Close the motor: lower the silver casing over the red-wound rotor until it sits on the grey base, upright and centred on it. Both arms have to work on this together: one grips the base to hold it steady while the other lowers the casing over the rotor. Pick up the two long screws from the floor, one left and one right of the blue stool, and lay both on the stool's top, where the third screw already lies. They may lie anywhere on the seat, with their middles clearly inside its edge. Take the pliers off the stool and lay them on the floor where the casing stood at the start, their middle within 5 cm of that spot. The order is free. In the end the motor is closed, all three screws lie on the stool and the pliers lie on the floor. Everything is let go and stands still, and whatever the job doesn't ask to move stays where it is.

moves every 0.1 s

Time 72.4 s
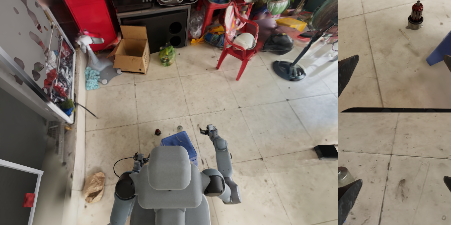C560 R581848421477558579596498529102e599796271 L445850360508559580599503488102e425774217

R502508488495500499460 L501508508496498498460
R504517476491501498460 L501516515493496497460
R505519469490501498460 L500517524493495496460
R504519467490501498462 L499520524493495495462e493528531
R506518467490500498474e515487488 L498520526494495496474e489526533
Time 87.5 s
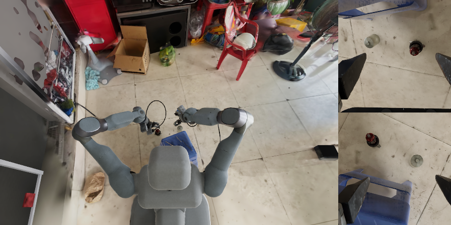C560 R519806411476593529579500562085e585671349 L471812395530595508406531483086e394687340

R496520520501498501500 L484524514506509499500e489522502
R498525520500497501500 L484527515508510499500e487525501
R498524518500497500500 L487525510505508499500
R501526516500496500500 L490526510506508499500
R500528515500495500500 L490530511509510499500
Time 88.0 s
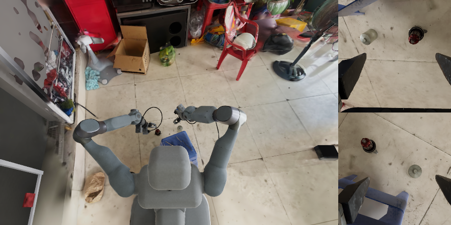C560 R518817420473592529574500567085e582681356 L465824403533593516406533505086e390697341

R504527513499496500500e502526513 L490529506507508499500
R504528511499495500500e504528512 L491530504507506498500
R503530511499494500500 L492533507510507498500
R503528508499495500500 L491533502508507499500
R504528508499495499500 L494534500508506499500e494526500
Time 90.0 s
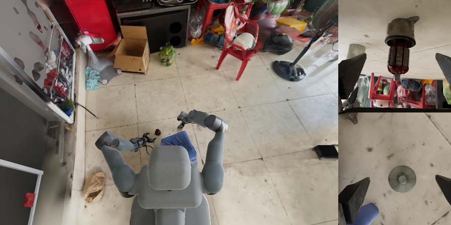C560 R525870433466593516544500590085e577732368 L462884411552564557422508562086e398750347

R499511502500499501500 L499512503504502501500e499518490
R499510500 L499509504503500501500
R499510500 L501508504503501501500
R499511498 L504508502503502501500
R499510498500499501500e503513497 L503508501503502501500e500513492
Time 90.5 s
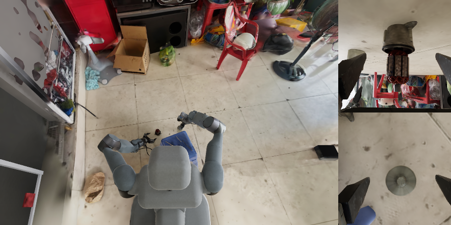C560 R525875434465592516542500591085e576737367 L462888413552561559424503565086e400757345

R499510499e504514496 L502508501503502501500e498514490
R500509499 L500507502
R500508499 L500506503502501501500
R499505499 L502503502
R498503499 L502502500e499505496
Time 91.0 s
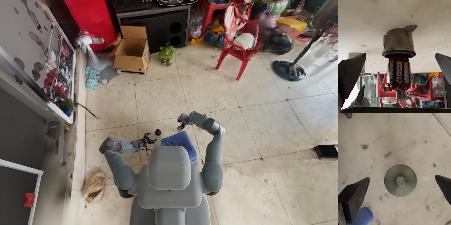C560 R526878434464592516542500591085e576741366 L463891413553560560425500566086e400761342

R498502499 Le497503495
R499502499
R498501498
R498501498
R498501498
R499501498
hold
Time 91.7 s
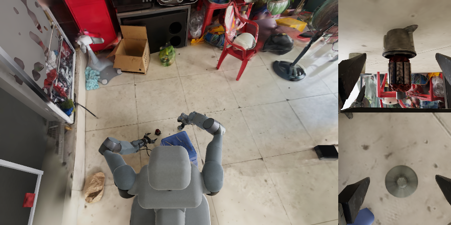C560 R525878434464592516542501591085e576742366 L463891413553560560425500566086e400763341

hold
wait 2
R502507499 L505506506
R504514498 L510511512
R505519498 L515514515
R503518499 L513513515e515519497
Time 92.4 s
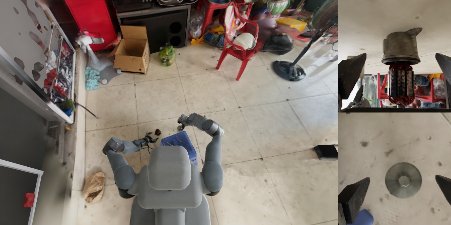C560 R526883433464592516542501591085e575746365 L467895417553560559426500567086e405767342

R503515501 L509511512e512518495
R502512501e500516495 L507508511
R503507502e503511496 L505505507
R500505501 L505504506
R502505502 L504505505
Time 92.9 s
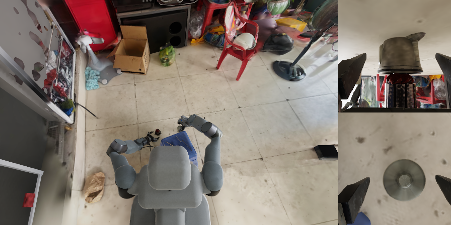C560 R526888433464592516542501591085e574752364 L469899421553560560425500566086e409772341

R502506501 L506504505
R500506501 L505504505
R501505501 L505504506e505509495
R501505501 L506504506e506510495
R501503501 L504502504
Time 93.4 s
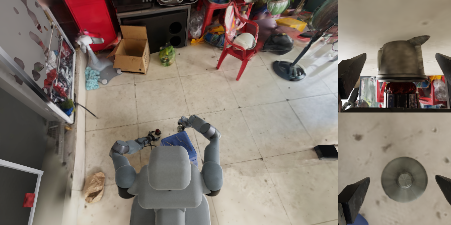C560 R526891433464592516542501591085e572755363 L471901423553560560425500566086e412775340

L503501502
Re504503498
Re504503498 L502500500
L502499500
R502500501 L502499500
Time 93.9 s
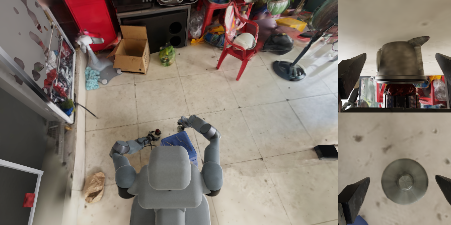C560 R526891433464592516542501591085e573756362 L472901423553560560425500566086e413776340

L502499500
hold
hold
hold
hold
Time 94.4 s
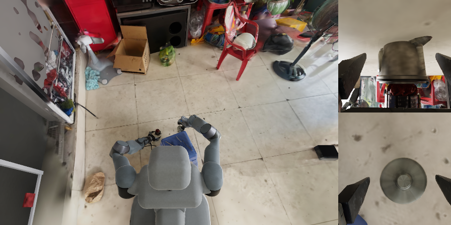C560 R526891433464592516542501591085e573756362 L472901423553560560425500566086e413776340

R500500500500499500460 L500500501500500500460
R500500500501499500460 L500500501500500500460
R500500500501500500460 L500500501500500500460
R500500499500500500460 L500500500500500500460
R500500499500500500460 L500500500500500500460
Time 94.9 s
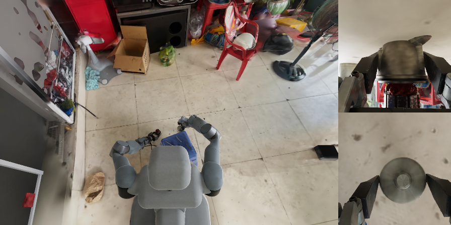C560 R526891433464592516542500591062e573755362 L472901423553560560425500566054e413776340

R500500499500500500460 L500500500500500500460
R499500500 L500500500500500500460
R498488500
R497476499
R491465502
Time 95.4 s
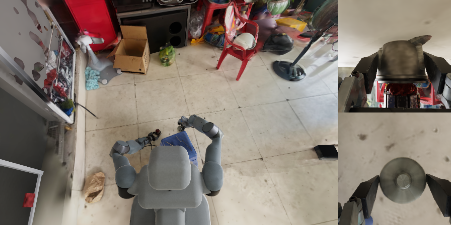C560 R527886431465592516542501591062e576751363 L472901423553560560425500566054e413776340

R485460503
R483467501
R478470499500498501490e510484502
R475471499e508487501
R473473500
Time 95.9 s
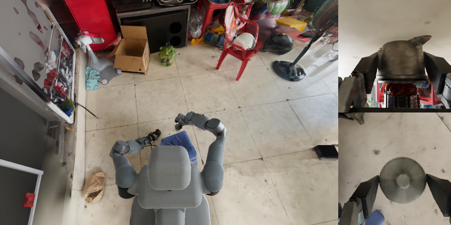C560 R518873430465593515541501591062e581741365 L472901423553560560425500566054e413776340

R470475500 Le497503495
R470477498501499501490 Le497503495
R470479498
R469481498
R473485499
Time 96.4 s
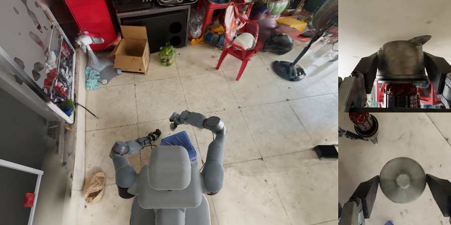C560 R506865428465592515540501592062e579737366 L472901423553560560425500566054e412777339

R473486499
R478487500501499501490
R486490502
R488492502
R488493502
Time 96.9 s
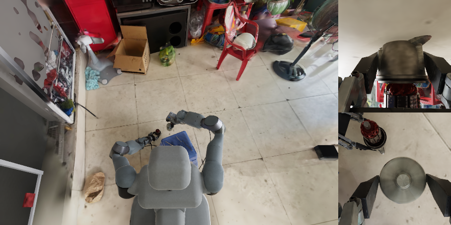C560 R499863427465592514539501592062e576735367 L472901423553560560425500566054e412777338

R487492501
R488492502
R489493503 Le498503495
R489493502 Le497503495
R489493502501499501490
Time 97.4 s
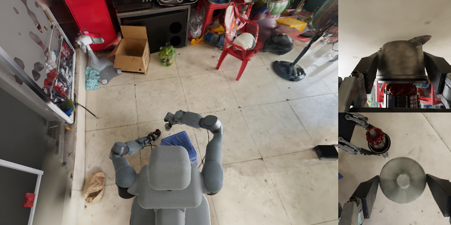C560 R495861426464592514539501592062e574735368 L472901423553560560425500566054e412778337

R492493503
R494494503
R496495504
R496495504
R497495504
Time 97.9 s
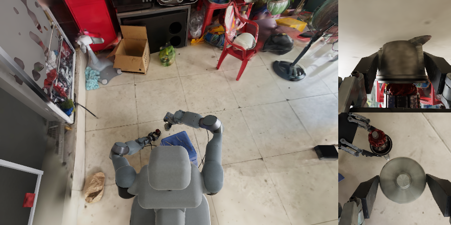C560 R494861426464592514539501592062e574735368 L472901423553560560425500566054e411778337

R497495504
R498496503
R498498502
hold
hold
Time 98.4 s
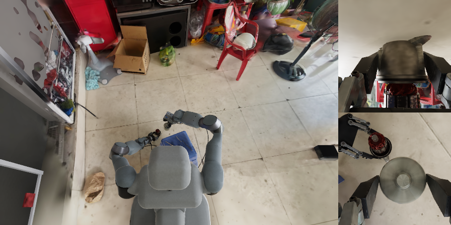C560 R493860427464592515538501592062e574735368 L472901423553560560425500566054e411778337

hold
hold
R493496499
R486493497
R474491494
R468493492
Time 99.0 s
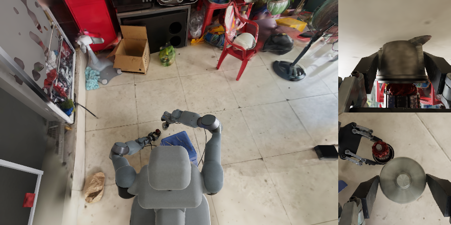C560 R487857426464592515539500592062e571734369 L472901423553560560425500566054e411778337

R466495491
R467498492
R473502493
R477504493
R484507495
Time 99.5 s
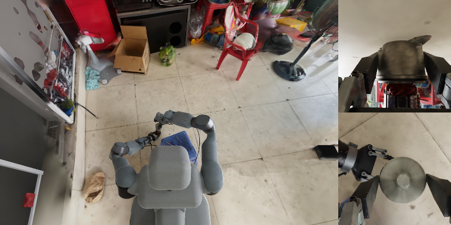C560 R473856424463592515538500592062e562736370 L472901423553560560425500566054e411778337

R488508496
R493511497
R495513497
R498517498
R501522497
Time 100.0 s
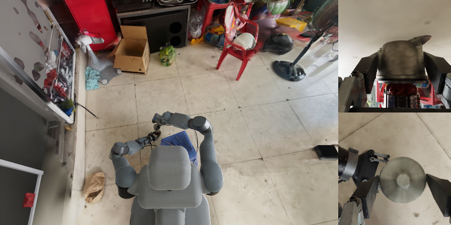C560 R469861423463592515539500592062e557740369 L472901423553560560425500566054e411778337

R503527497
R502528497
R501519497
R502516498
R502516499
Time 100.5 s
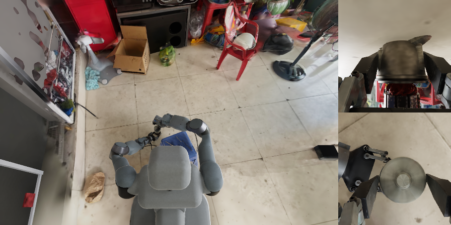C560 R469870424463592515539500592062e554747367 L472901423553560560425500566054e411778337

R502517497
R501515496
R501509497e501512496
R501508497e502511496
R500509497
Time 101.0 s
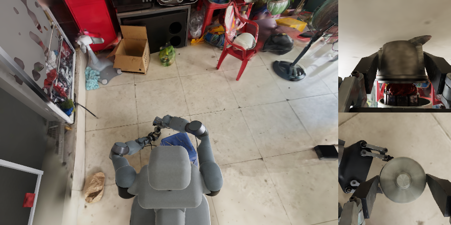C560 R469875423464592515538500592062e553751366 L472901423553560560425500566054e411778337

R501510498
R500510497
R501509496
R502507497
R501505497
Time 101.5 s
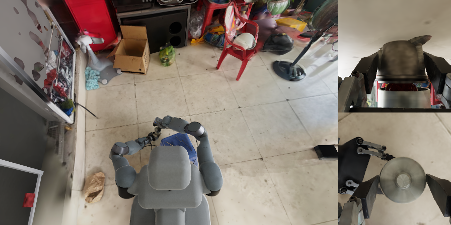C560 R470878424464592515539500592062e551753365 L472901423553560560425500566054e411778337

R500503497
R499502496
R500502496
R500502496
R500502497
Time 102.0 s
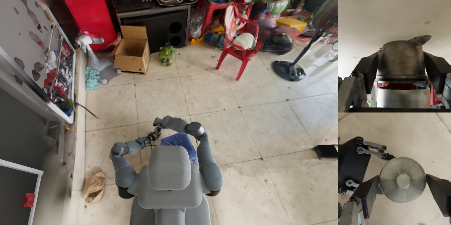C560 R470878423464592515539500592062e551754365 L472901423553560560425500566054e411778337

R500501498
hold
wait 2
R501503500
R501506500
R501505500
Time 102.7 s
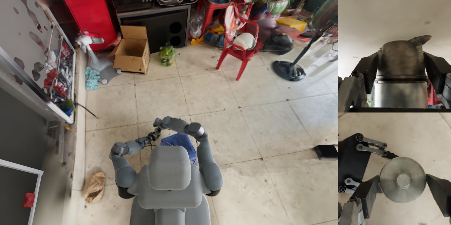C560 R470880423464592515538500592062e551755364 L472901423553560560425500566054e411778337

R499503500
R500502501
R500502501
hold
hold
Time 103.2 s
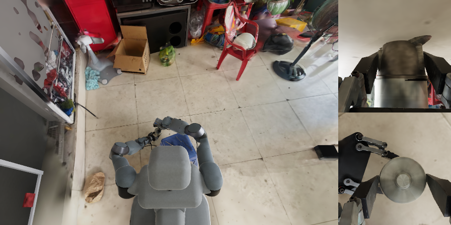C560 R470881423464592515538500592062e551757364 L472901423553560560425500566054e411778337

hold
hold
R500501501
hold
hold
hold
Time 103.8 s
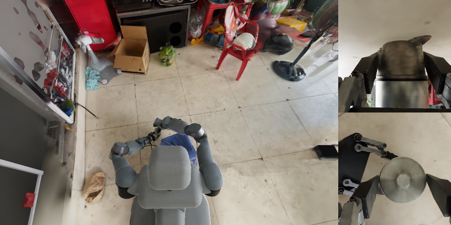C560 R470881423464592515539500592062e551757363 L472901423553560560425500566054e411778337

hold
hold
R500501500500500500515 L500500500500500500527
R500501500500500500515 L500500500500500500528
R500501500500500500513 L500500500500500500525
R501501499500500500505 L500500500500500500508
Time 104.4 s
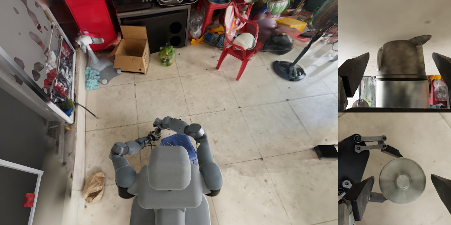C560 R470881423463592515539500592075e551758363 L472901423553560560425500566080e411778337

hold
hold
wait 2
R500489500 L494494494
R500478500 L489488488
R498465502500499500500 L481483483
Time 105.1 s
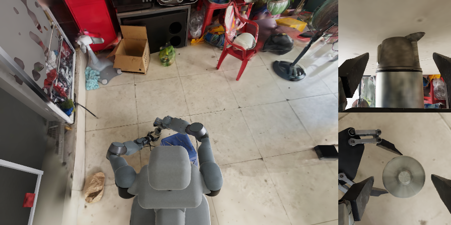C560 R470876422464592514539501592076e555754365 L468898421553560560425500566080e406774336

R498461502 L481479480
R499459500500498499500 L483480482
R500459498 L486483486
R499459498500498499500 L488484488
R499474499 L492490492e486494490
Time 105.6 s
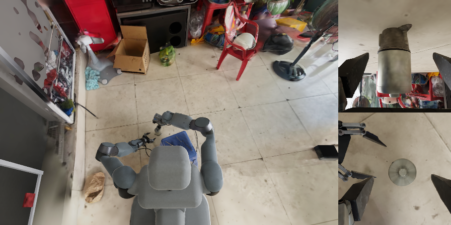C560 R471858422466593513537501593076e562742368 L460889414553560560425500567080e393765333

R500473498 L490491493e486494488
R504469494500499499500 L488488491
R504460496500498498500e507461506 L481487489
R500473498e498466505 L489491494
R505475498501498498500 L491491494
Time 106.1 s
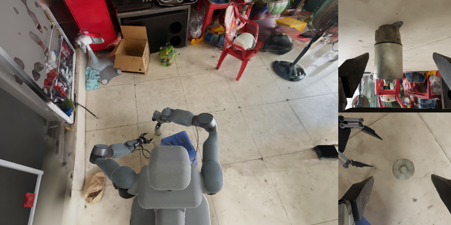C560 R473845419467594511535501594076e565730370 L454884411553560560425500566080e386761328

R508471492500498497500 L488488492
R507462492 L480486490
R504474497500499499500 L488492493
R508478494499499498500e496464499 L493494495
R510473490499499497500e495456497 L492492495
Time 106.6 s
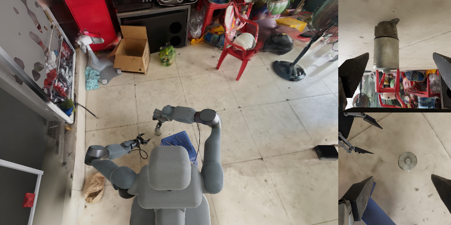C560 R476832415470595509534502594076e567715370 L448879408553560560425500566080e381756325

R511464491501498496500 L486491494e489493487
R507477495501498497500 L491495496e493497490
R508479491499498498500e496467494 L498499498
R512474487498499497500e496459491 L502500499
R513465488500498496500 L501501498
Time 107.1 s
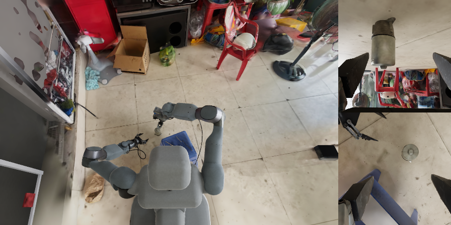C560 R480818409474596507532502595076e566697367 L445877407553560560425500566080e379754322

R508478492
R510481488e496469489
R515478483499499498500e497462485
R518471482500498496500
R510481488
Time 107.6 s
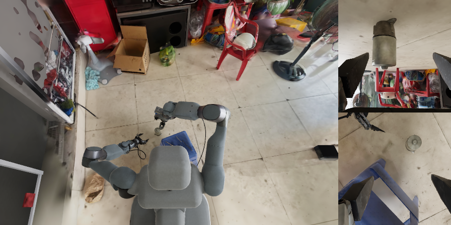C560 R486807402478597505530502595076e566682361 L445877407553560560425500566080e379755322

R510484485499499499500e498473486
R514481479499498499500e499467481
R519476477500497497500
R513485485
R512488482
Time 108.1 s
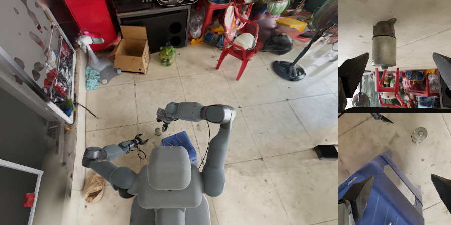C560 R491799393480598503528502596076e568670353 L445877407553560560425500566080e379754322

R516487475500499500500e504474478
R519484471500497499500e503468473
R514490482
R513492481
R517492475500498501500
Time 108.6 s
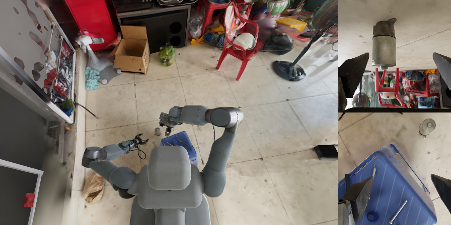C560 R498794382480598503525502597076e571661345 L445877407553560560425500566080e379755322

R520490469e511478474
R513494480e498481479 Le499503495
R514496479500498499500 Le499503495
R517496474500497500500
R520496467500497501500
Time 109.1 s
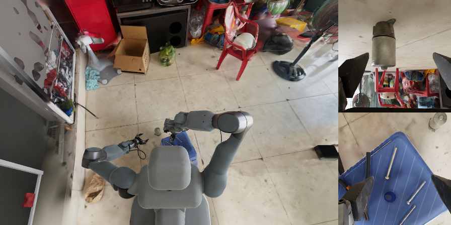C560 R504791370479598502522503598076e576655336 L445877406553560560425500566080e379755321

R513497480
R513499479500498500500e502488482
R516500474501498500500e504486478
R522501466501497500500
R514500478
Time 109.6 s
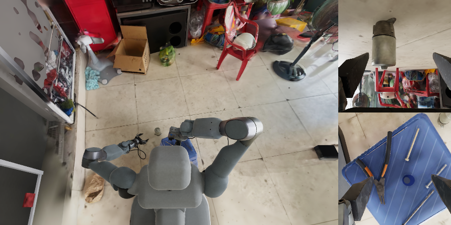C560 R512791356477597502517502598076e581650327 L445877407553560560425500566080e379755321

R513505480500498500500
R513509479500497500500e502496491
R515510475e502496492
R513508481500498499500
R508504488
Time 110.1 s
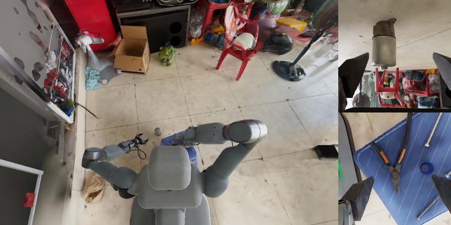C560 R518795347478597501513502599076e584649324 L445877407553560560425500566080e379755321

R504506493
R503509497500499500500
R503511495
R503510496
R503508496
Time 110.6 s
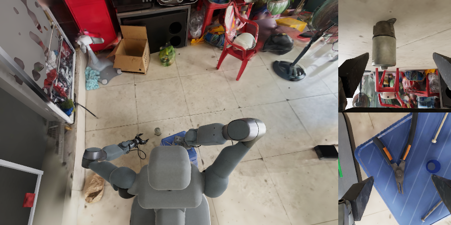C560 R519799345477597501512502599076e584651326 L445877407553560560425500566080e379755321

R503508496500499500500
R502508496
R502508496
R502505498
R502502499
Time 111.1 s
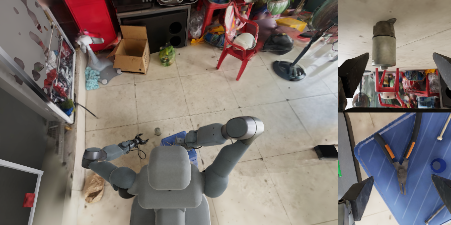C560 R519802344477597500511502599076e583652329 L445877407553560560425500566080e379755321

hold
hold
hold
R500506500499499499476
R499512500499499499476
R498515501500500500483
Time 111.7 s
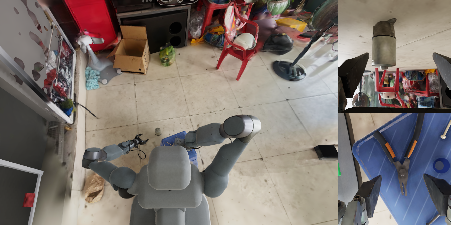C560 R519805344478598500510503599055e582654332 L445877407553560560425500566080e379755321

R498513501500500500495e505515517
R499512500e508515516
R497509501
R498505501
R498504502
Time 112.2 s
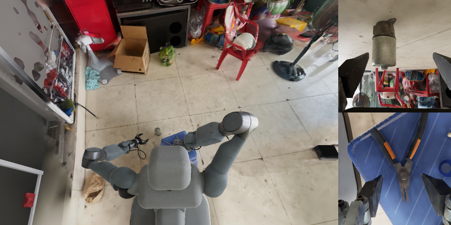C560 R519809343478598499510503599053e583659338 L445877407553560560425500566080e379755321

R498506502
R498508502e503510509
R499508501e505511509
R498504501
R499501501
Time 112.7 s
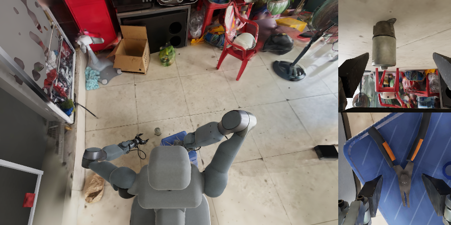C560 R519812343478598499510503599053e583662341 L445877407553560560425500566080e379755321

R499499503
R499500503
R499500502
hold
hold
R500500501501500500460
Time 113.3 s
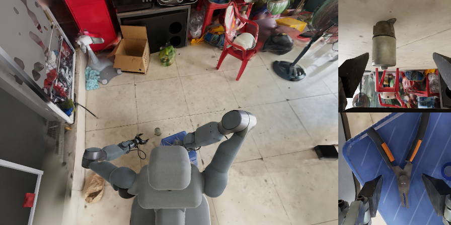C560 R518812344478598500510503599047e583662341 L445877407553560560425500566080e379755321

R500500501501500500460
R500500499500500500460
R500500499500500500477
R500500499500500500478
R500500499500500500478
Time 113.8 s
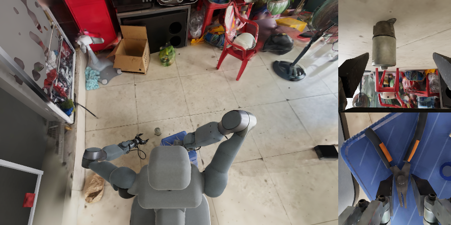C560 R518812344478598500510502599023e584662341 L445877407553560560425500566080e379755321

R500500500500500500478
R500486504500502500490
R501472508500503500490
R501465529501503501490
R502467544501503501490
